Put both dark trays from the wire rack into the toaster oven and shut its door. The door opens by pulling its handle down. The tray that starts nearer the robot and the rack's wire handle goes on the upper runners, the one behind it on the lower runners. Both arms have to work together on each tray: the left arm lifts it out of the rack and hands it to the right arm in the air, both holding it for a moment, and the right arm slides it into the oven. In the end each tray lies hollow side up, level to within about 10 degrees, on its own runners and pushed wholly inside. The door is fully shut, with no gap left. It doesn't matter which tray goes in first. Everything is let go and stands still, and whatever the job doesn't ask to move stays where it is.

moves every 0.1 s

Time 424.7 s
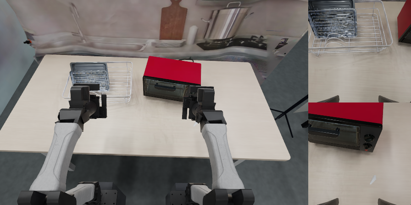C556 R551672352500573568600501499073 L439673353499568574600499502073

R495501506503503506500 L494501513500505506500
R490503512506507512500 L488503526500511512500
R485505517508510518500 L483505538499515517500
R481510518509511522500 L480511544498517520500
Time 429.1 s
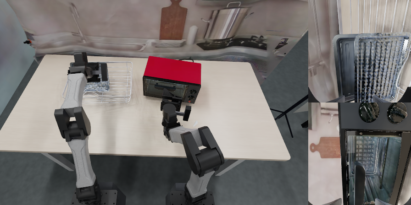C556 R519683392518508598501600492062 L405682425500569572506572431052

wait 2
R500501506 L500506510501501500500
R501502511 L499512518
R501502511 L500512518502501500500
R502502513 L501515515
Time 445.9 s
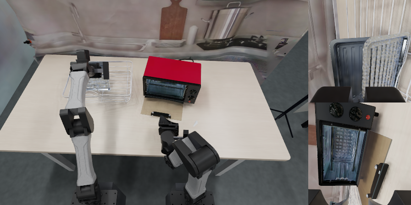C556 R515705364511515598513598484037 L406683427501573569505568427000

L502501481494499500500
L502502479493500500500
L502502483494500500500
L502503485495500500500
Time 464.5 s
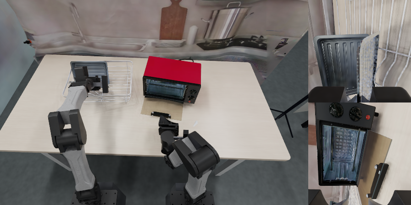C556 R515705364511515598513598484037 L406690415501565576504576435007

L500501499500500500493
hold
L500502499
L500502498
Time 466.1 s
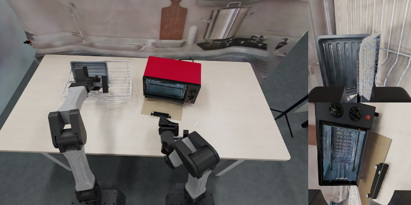C556 R515705364511515598513598484037 L406690416501564577504576436007

R500500500500500500522 L500498496
R500500499500500500522 L501493493
R500500500500500500513 L501487492
L501480490
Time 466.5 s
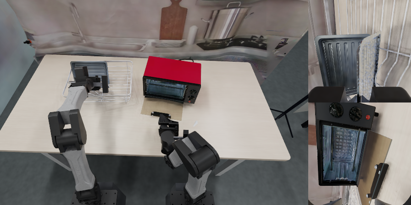C556 R515705364511515598513598484060 L406690415501565576504576435007

R504491497503495494500 L501471490
R506482494505489489500 L501461491
R508473491508484485500 L501448492
R507463490511481483500 L500437493503499499493
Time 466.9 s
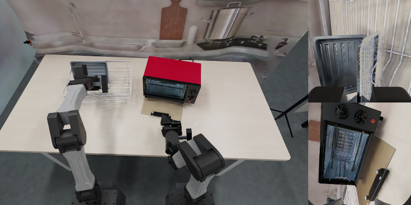C556 R519702363506513599523596486060 L406688413503570572505572430007

R501462489512479483500 L499427490505498499493
R497467488511478483500 L499420487507496498493
R495478487508480484500 L500423485508496498493
R496484486506481483500 L502421481508495496493
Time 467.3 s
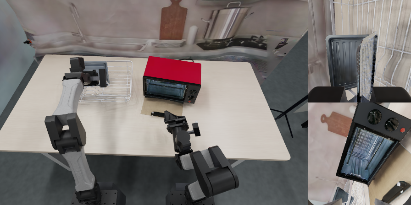C556 R522690362492500600536593503060 L407678410503571570508570429007

R496488485504481482500 L503418480510495495493
R496495487502485486500 L502428486511496497493
R495498488501487488500 L502432488512497497493
R495498488501485487500 L508432486513497494493
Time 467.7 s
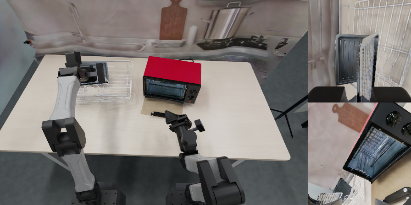C556 R523686360480498598546588511060 L408668405505571570514569429007

R499491488503484484500 L514428483514498491493
R500486489504485486500 L514428483515498491493
R496483491505483485500 L521423481518498489493
R492489494503486489500 L516431487518499492493
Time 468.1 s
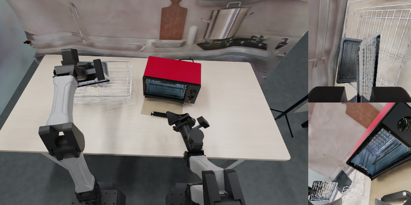C556 R525682358469497595554582520060 L412661400510569572523569431007

R494487494504486488500 L521434485518499489493
R494487494504487489500 L522444486516500489493
R497480495506485487500 L530449483515500485493
R496474495508483485500 L537450482515501482493
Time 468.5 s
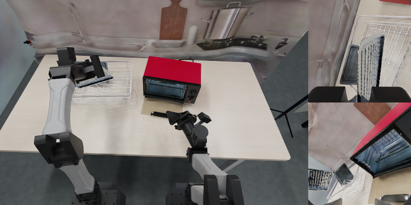C556 R525679358459498591559576528060 L418653395516563576533569435007

R495478495507485487500 L531453487515501485493
R493479494507484486500 L533452489515503484493
R492481494507482484500 L534453490514503482493
R492477497508481482500 L537459490510505480493
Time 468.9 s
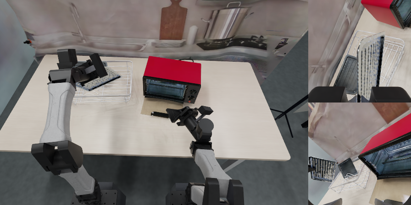C556 R525672359447498585563566541060 L428650390528559576544563436007

R492473498509481482500 L540464490507507478493
R490475498508480481500 L541469491504509478493
R491480497507480481500 L541474489502510478493
R492484498506480481500 L542477488500511478493
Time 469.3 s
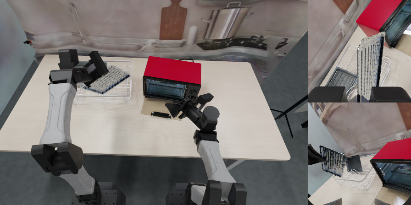C556 R523660361433500574565548559060 L438650387544554571552549430007

R493488498505481482500 L543479489498512477493
R494490498504481482500 L543482489497512477493
R494489497504481482500 L542485490496512477493
R494487497505481482500 L542488492495512477493
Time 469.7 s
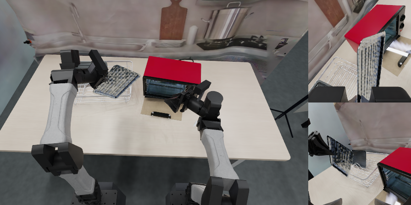C556 R522653363422507563561532572060 L450650383562548562554531422007

R495488497505481482500 L542493493494513477493
R496496495502485487500 L542498494493513477493
R496505492499490492500 L541500494493513477493
R496512490497494497500 L541498497494513477493
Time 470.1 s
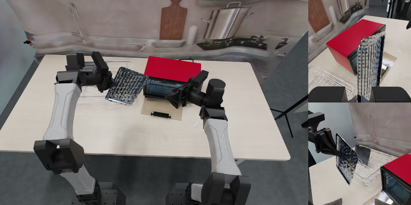C556 R521649364417515554556521580060 L461654378577541549550507414007

R497510492497495499500 L540493498496513477493
R498506495498496499500 L540491499497512477493
R498505496498497500500 L539490499498512477493
R498503497 L537489500498512478493
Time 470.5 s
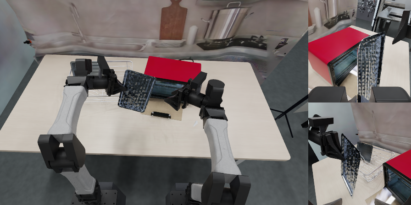C556 R521651362416517552554522581060 L472659374589529536542485410007

L532485501501511480493
L527481502503510483493
L519481504505507488493
L516480504506506490493
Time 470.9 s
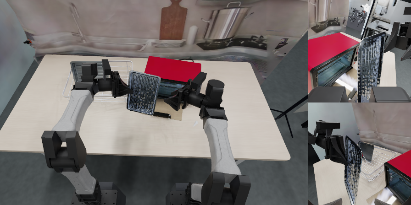C556 R521651362415517551553523581060 L479659373594517529533473409007

L514482504506505491493
L514485502505505491493
L514485502505505492493
L513483502506505493493
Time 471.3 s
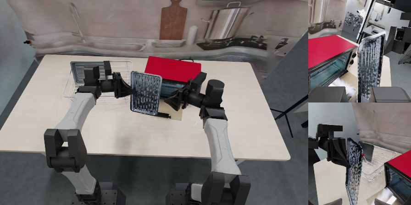C556 R521651362415516551553523581060 L482660373596511526528467410007

L513482502507505493493
L512484502506505493493
L509486502506504495493
L506485503507503497493
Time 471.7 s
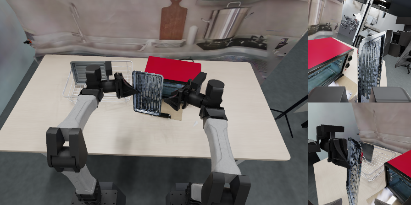C556 R521651362415516551553523581060 L485660372597506523523464410007

L504485504508502498493
L503487504508501499493
L503488504507501499493
L503489503507501499493
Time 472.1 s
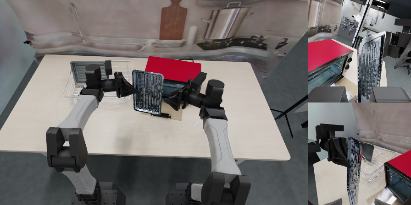C556 R521651362415516551553523581060 L485658372597504523523466409007

L503490503506501499493
L502492502505501499493
L501494502503500500493
L500497501
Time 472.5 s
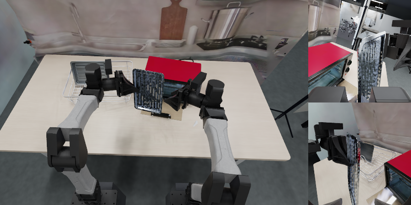C556 R521651362415516551553523581060 L486657373598503522522469407007

L500498501
L500498501
L500498501
L500498501
L500498501
L499498501
L499498501
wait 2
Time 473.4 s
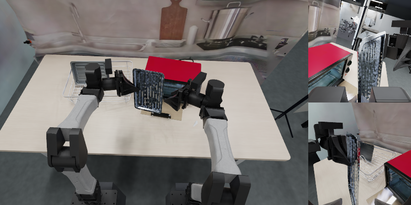C556 R521651362415516551553523581060 L486656373598503522522470407007

hold
hold
hold
hold
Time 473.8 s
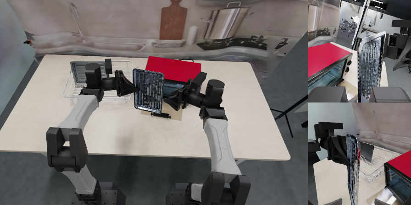C556 R521650362415516551553523581060 L486656373598503522522469407007

hold
R490501504500504499500
R482502507500508499500
R479503508500510499500
R482505508500509500495
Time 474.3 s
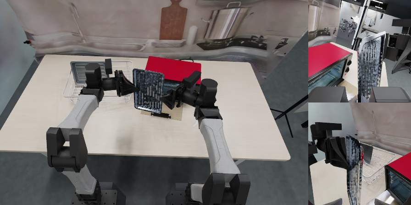C556 R515651364418517554556522580058 L486656373598503522522469407007

R490506508499508500495
R493504508500507500500
R495504505500505500500
R494506504499503500500
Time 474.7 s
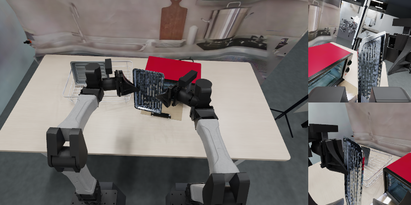C556 R512650366420516558561520577054 L486656373598503522522469407007

R495508504
R494510505
R492510506
R493509505
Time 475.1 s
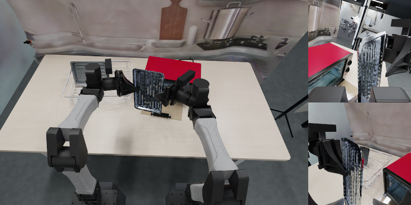C556 R510651368421517559561521576054 L486656373597503522522469407007

R495506503498501500490
R497503502499501500490
R498502501500501500460
R498502501500501500462
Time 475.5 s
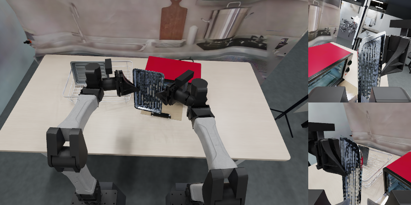C556 R510652369421517559562521576022 L486656373597503522522469407007

R498502500499500500467
R498503500499500500489
R499503499500500499493
R499503499500500499493
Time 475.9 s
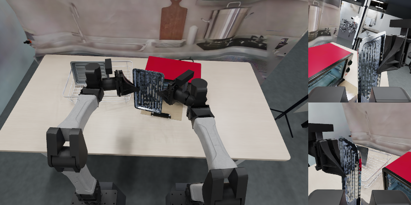C556 R510652369422517560563522575007 L486656373597503522522470407007

R499503499500499499493
R499503499
R499503499
R499503499
R499503499
R499502499
R499502499
R499502499
R499502499
R499502499
R499502499
R499502498
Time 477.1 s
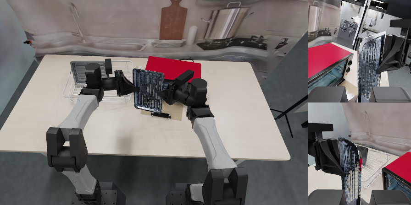C556 R510652369422517560563521575007 L486656373597503522522470407007

R499502498
R499502498
R499502498 L501500499500501500523
R499502498 L501500499500501500523
R499502498 L500500499500501500521
R502497499
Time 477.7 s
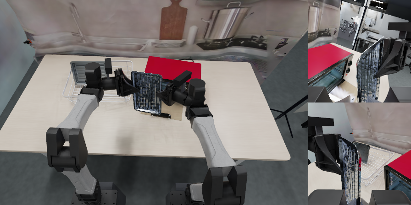C556 R509654369421519558561521576007 L486656373597503522522470407031

R504493500 L500502499
R503493501 L500502499
R503493500 L500503500
R502493500 L485502497
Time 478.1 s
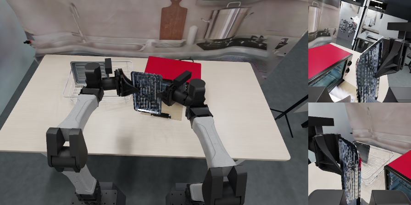C556 R509654369421519558561522576007 L486656373598503521521470407030

R501493500 L471501494
R501493500 L472501494
R501493500 L466500498502498502500
R502494500 L467499499505499505500
